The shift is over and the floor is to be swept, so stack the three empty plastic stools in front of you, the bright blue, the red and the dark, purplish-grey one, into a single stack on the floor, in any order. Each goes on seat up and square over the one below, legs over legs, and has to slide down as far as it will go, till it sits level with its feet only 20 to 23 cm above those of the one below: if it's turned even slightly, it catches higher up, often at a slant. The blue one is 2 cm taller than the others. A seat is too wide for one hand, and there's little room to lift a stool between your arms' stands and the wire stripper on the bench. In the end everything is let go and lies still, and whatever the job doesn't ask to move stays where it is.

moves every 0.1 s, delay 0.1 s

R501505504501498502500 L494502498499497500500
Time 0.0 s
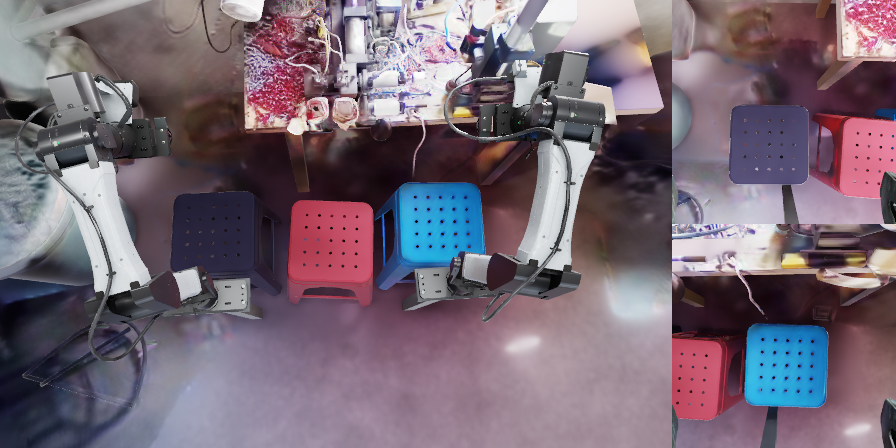C575 R587698352497589545600500506098 L410696343500588547600498505098

R501509507502496504500 L488503496498494500500
R506520509501495507500 L477506492497489499500
R509526511502494509500 L468508488496484499500
R514537512501494511500 L458512481495479498500
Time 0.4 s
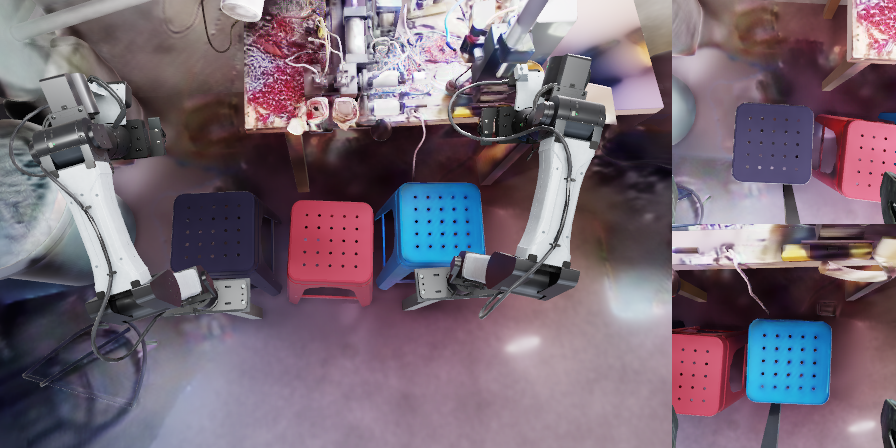C575 R591707353492591541600506506098 L402696341494589546599498517098

R517544513501493513500 L453514476494475497500
R521554513501494515500 L446517466493470496500
R524562513501494516500 L443518458492467495500
R526567511502494517500 L444519448492465494500
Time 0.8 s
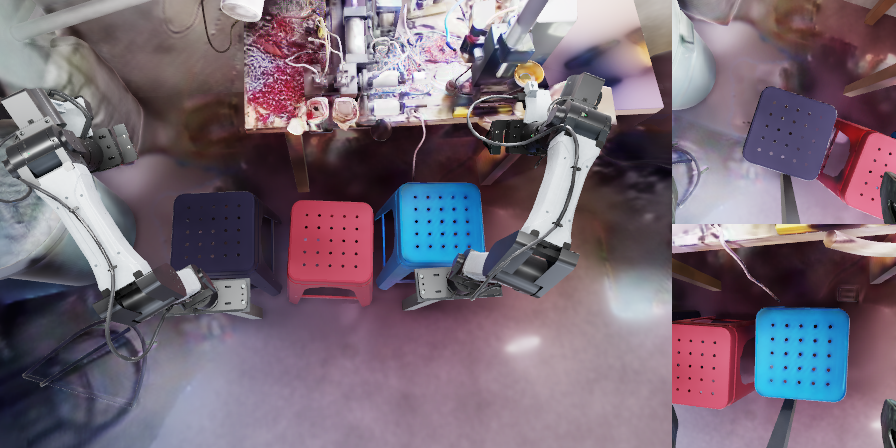C575 R599725352480592535598520504098 L386700332484591539590497543098

R527568510503494517500 L447519443492464493500
R526568508504495517500 L455520436492464492500
R525569506504495516500 L460519433493464492500
R523569503504496516500 L469520429493463491500
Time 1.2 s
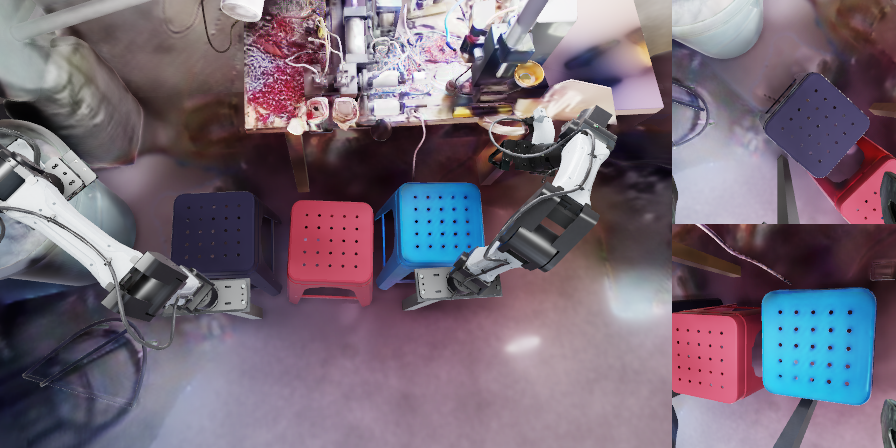C575 R611753351462588529592539501098 L366706309475594522561497579098

R523571500504497516500 L475519427494463491500
R521571497504498517500 L485519425495463490500
R519572494504498517500 L491518423496463489500
R516571493505499517500 L500518424497464489500
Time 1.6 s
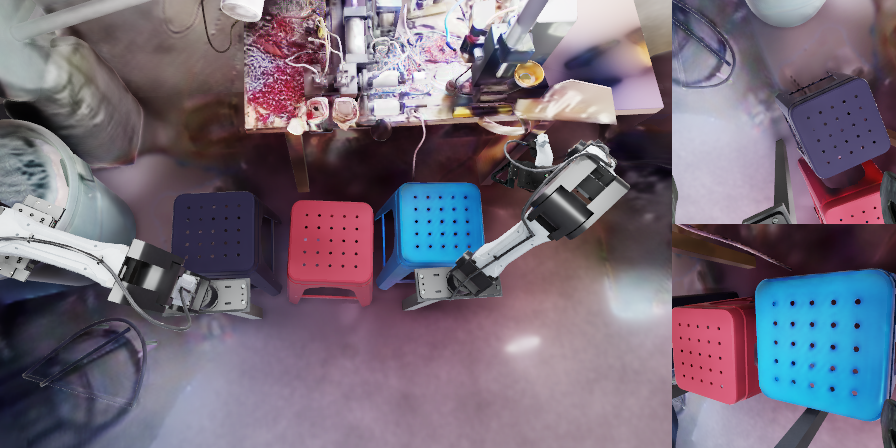C575 R617777348448581526584554498098 L359710287475596510528497596098

R517568494506500515500 L506517426498465489500
R516566493506502515500 L513516435498469490500
R513566491504503516500 L516514443499472490500
R509561490503503516500 L519512455500477491500
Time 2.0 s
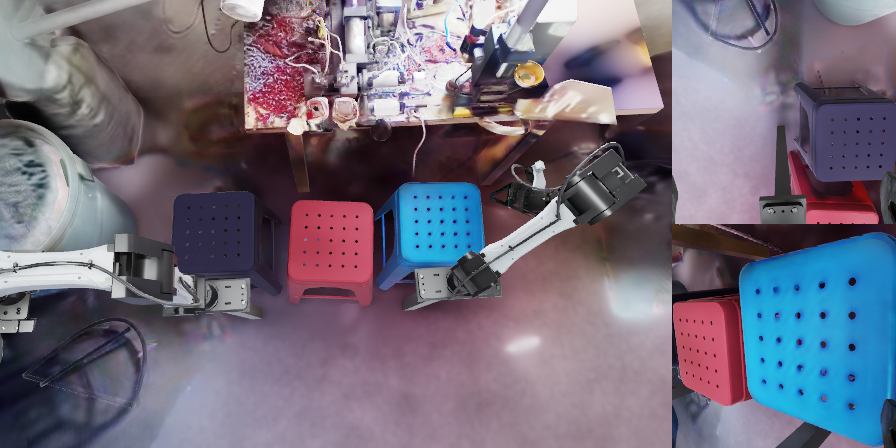C575 R624806343436572528574567495098 L359715262481598499488499599098

R505556490503503515500 L519511463501480492500
R500544491503503513500 L517509474501485493500
R498535491502504513500 L515507482502489494500
R495524493501504511500 L512505491502493495500
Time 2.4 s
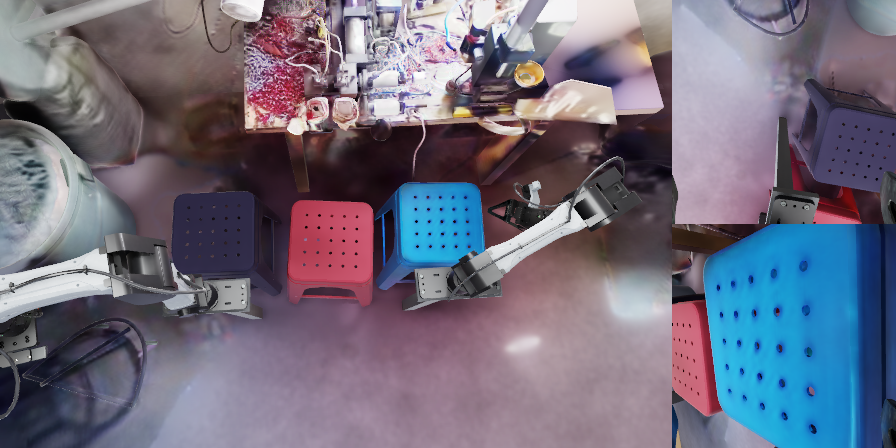C575 R628824339433567531569572494098 L362717252484599496473499596098

R495518495501504510500 L510505497502496495500
R492506497500503509500 L508504501501498495500
R491498499501502509500 L508504502501498496500
R489493499500502509500 L508504502501498496500
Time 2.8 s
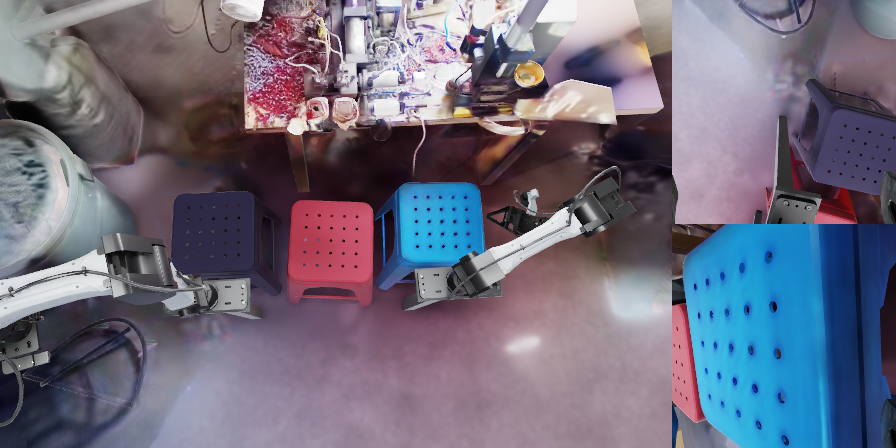C575 R629829339432566532568573494098 L363717252485599496471499596098

R488492499500502509500 L508503502501498496500
R487493498500502509500 L507502501501499497500
R487493498500502509500 L505501501
R489494498500502507500 L503500501
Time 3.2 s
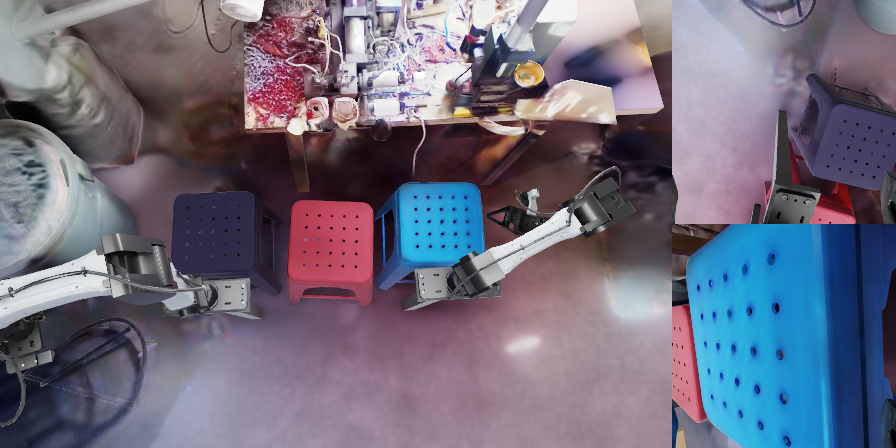C575 R628828339430563533565575493098 L364718252487599497470499595098

R492495498500501505500
R496496499500500503500
R497498499
hold
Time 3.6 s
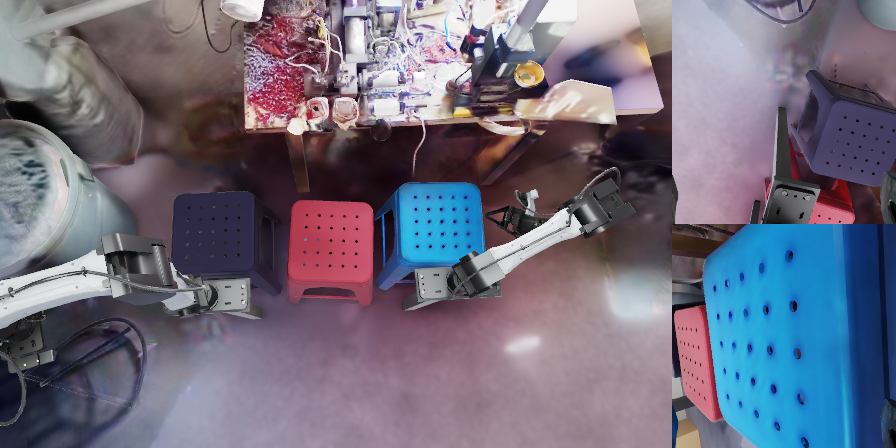C575 R626827338428561533562578493098 L365718252488599497470499595098

hold
hold
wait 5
R500509501500502501500
R500516503500504502500
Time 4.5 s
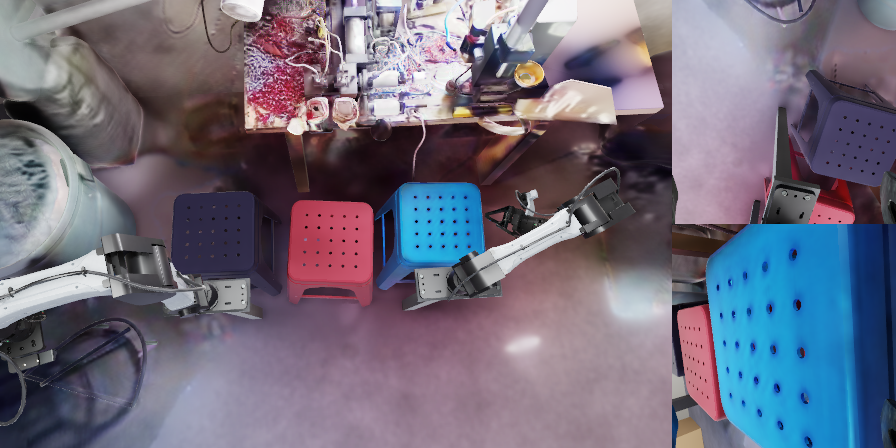C575 R626827338428561533562578493098 L365718252488599497470499595098

R498528503499505504500
R497534503498506505500
R498540503498507506500
R498541502498508506500
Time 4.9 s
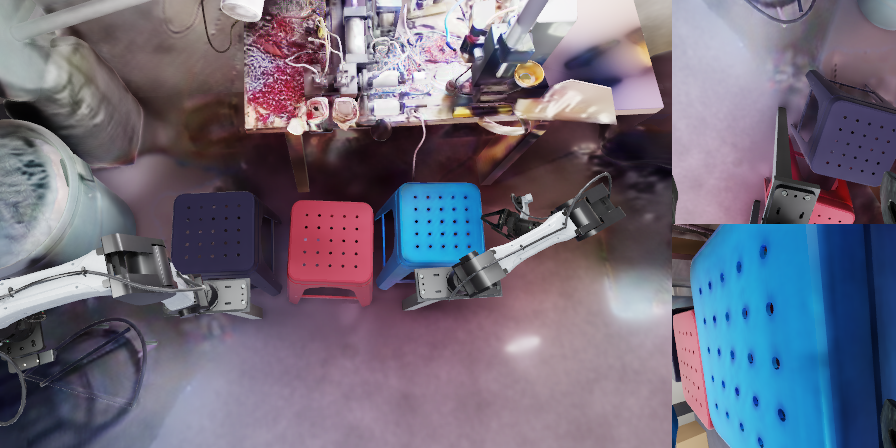C575 R625841339427558536558581490098 L365718252488599497470499595098

R495534502498507508500
R492526502498506511500
R486513506499504514500
R481504509499503517500
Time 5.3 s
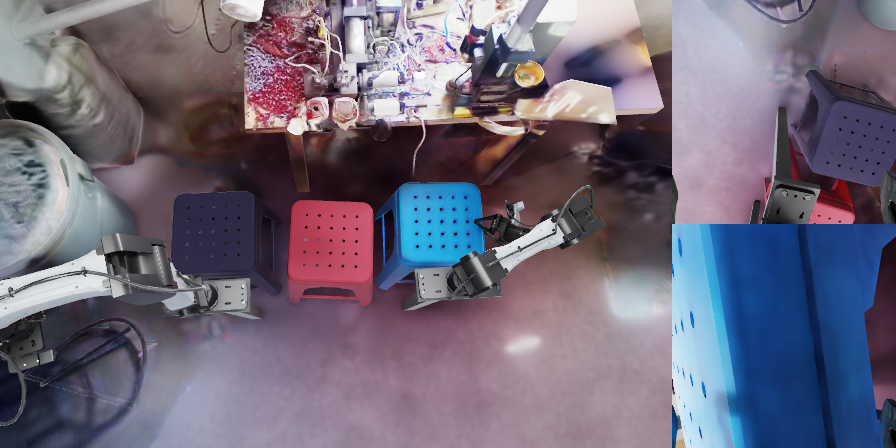C575 R623852339424552539551585487098 L365718252488599497470499595098

R477498509499502517500
R475498510499501515500
R477498508499500511500
R483500506499499507500
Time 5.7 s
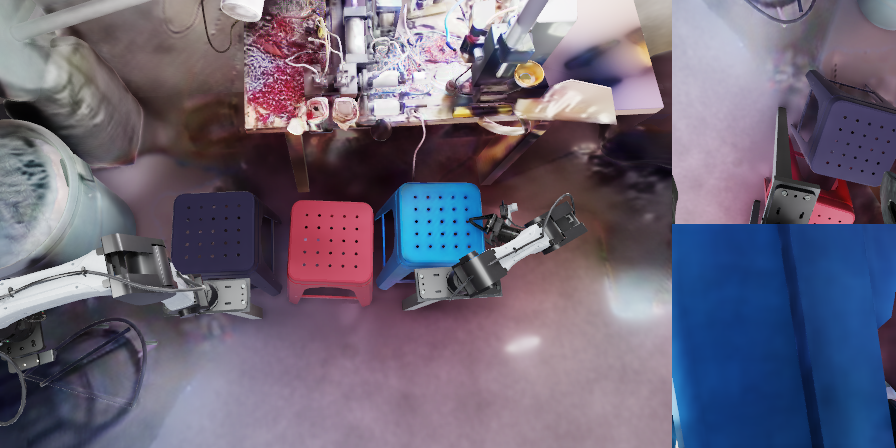C575 R618854341419544539542590486098 L365718252488599497470499595098

R491499504499500504500
R497498504
R499496503500500502460
R499496503500500502460
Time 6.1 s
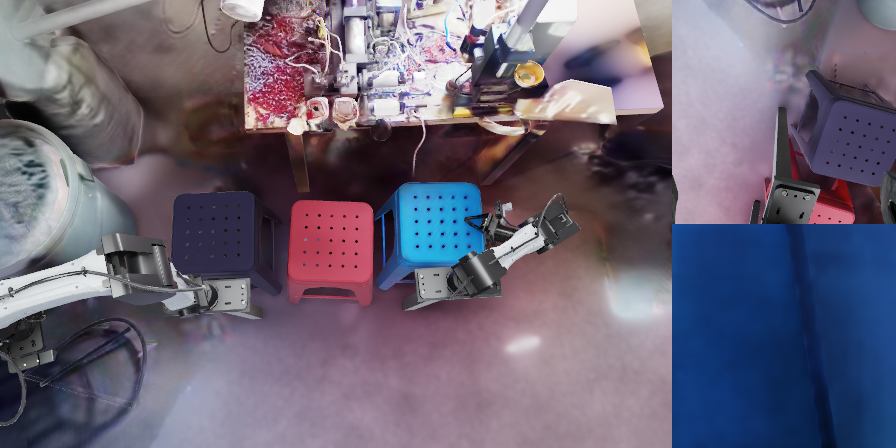C575 R615853342417538540536592486082 L365718252488599497470499595098

R502502502501499498460
R502505500498498497460
R502505500498498497460
R502505500498498497460
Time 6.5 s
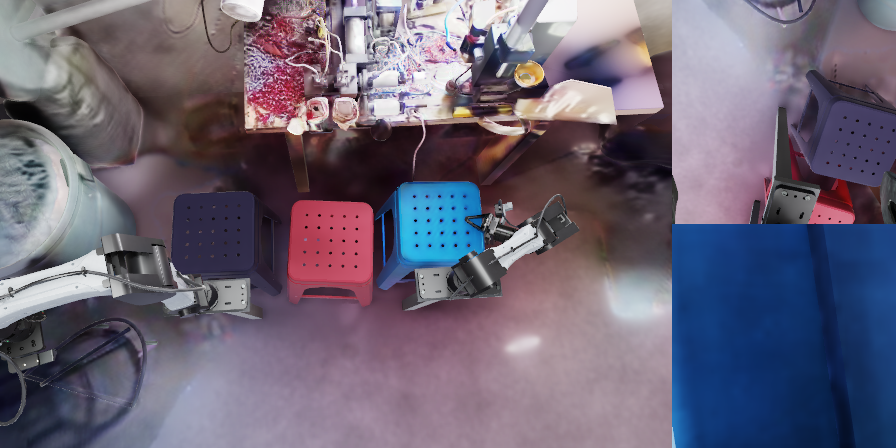C575 R615853343417538541536593487081 L365718252488599497470499595098

R503504500498499497490
R503504500498499497490
R502504500499499497490
R503504500499498497490
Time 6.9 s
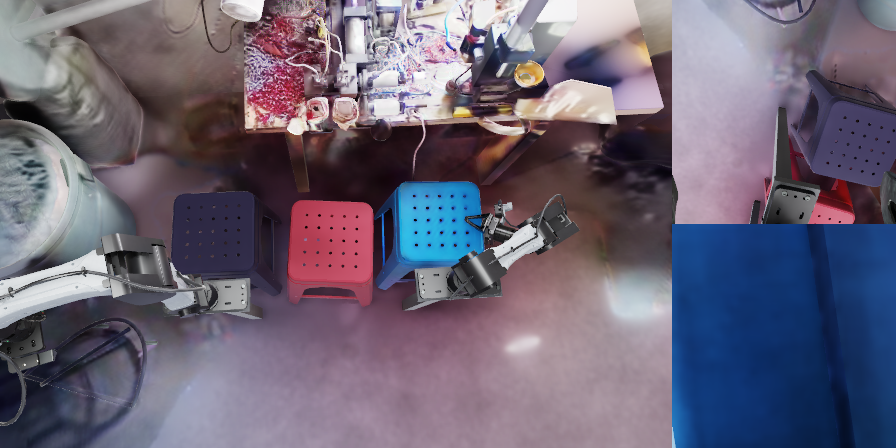C575 R614853343417537542535593487080 L365718252488599497470499595098

R504504500499498497490
R504504500499498497490
R504504500499498497490
R504504500499498497490
R504504499499498497490
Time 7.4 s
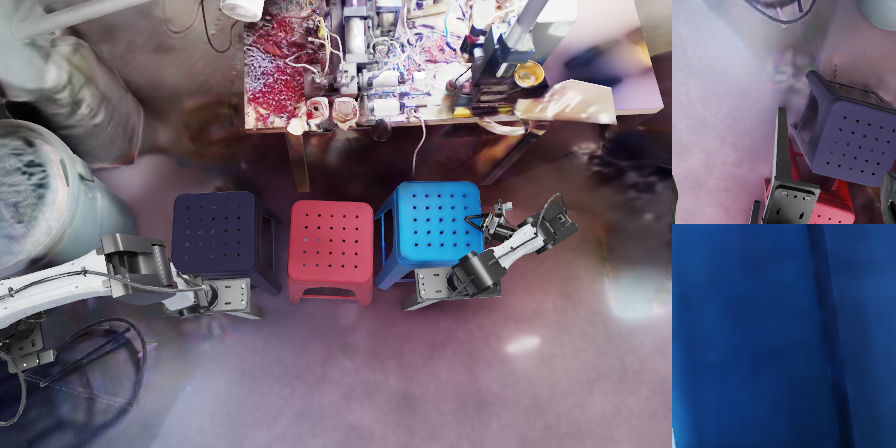C575 R614853343417537541535593487080 L365718252488599497470499595098

R504504499499498497490
R503504498499499497490
R503504498499499497490
R503504497499499497490
R502503497
R502503498
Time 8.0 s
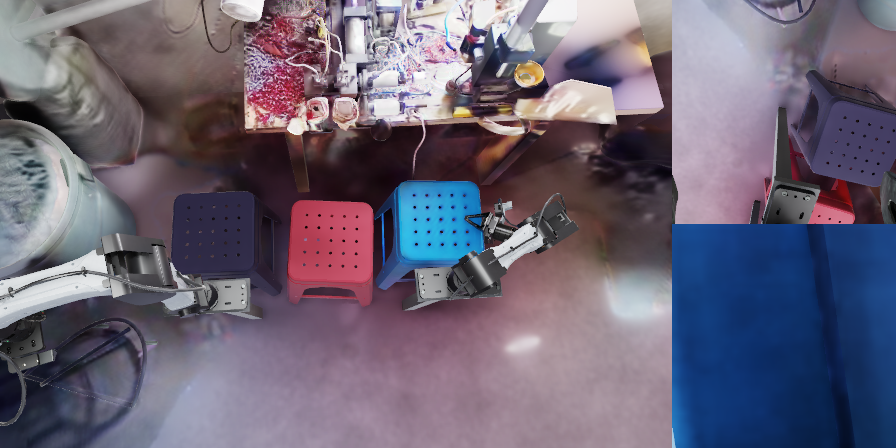C575 R614853343417537542535593486080 L365718252488599497470499595098

R503503499499498498490
R502498499500498497490
R502494500502498497490
R500485499503498498490
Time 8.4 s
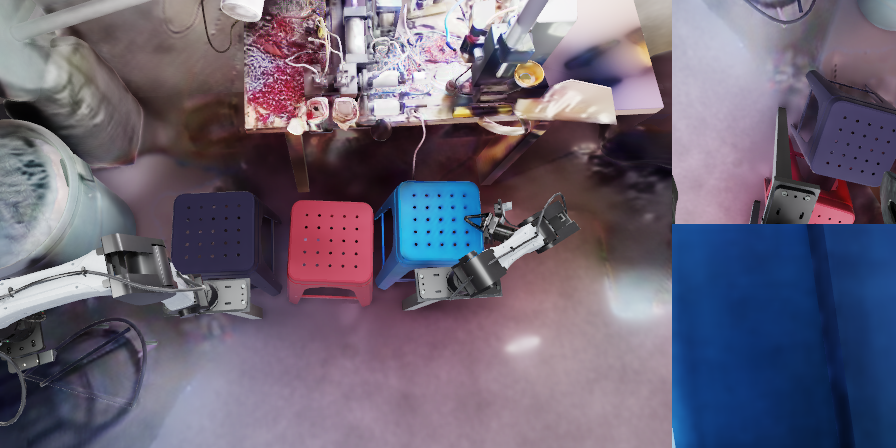C575 R614852343417538542536592487080 L365718252488599497470499595098

R499478499503498500490
R497466499504498501490
R496453499504498504490
R495443499505498506490
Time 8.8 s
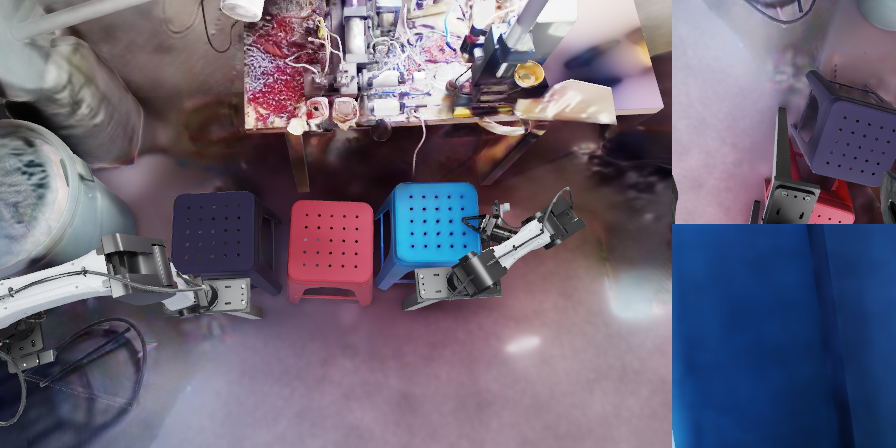C575 R611850340418540540538592487080 L365718252488599497470499595098

R496436502507499508490
R495432504508502511460
R494429507508504513460
R494430509508506515460
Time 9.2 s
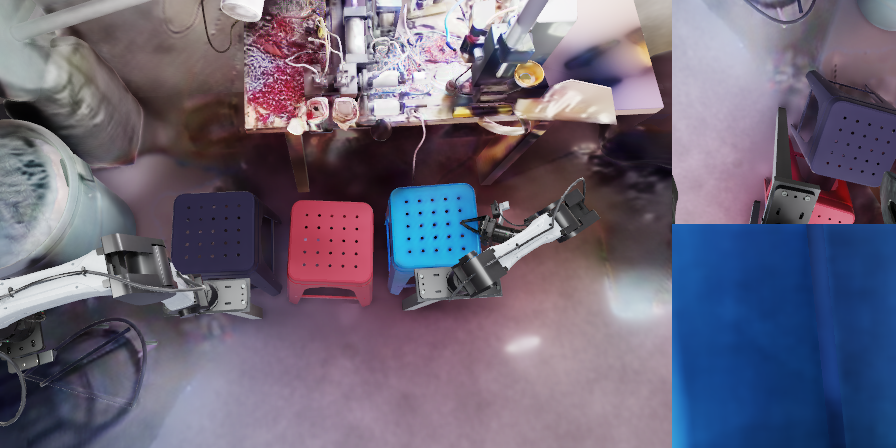C575 R608841337416542534542590493071 L365718252488599497470499595098

R494430511508508515460
R492431509507507514460
R489430507506506514460
R483431504505504510460
